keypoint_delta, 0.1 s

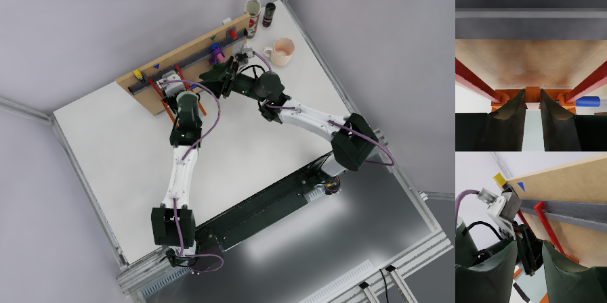R -72 666 301, -94 -20 29, 17 47 87, 30. L -183 780 308, -47 33 82, 87 0 50, 16. Camera 958, 1 99 12, 100 -1 0

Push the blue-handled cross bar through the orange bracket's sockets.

R500500500501502504499498496 L503509497486500493514500509
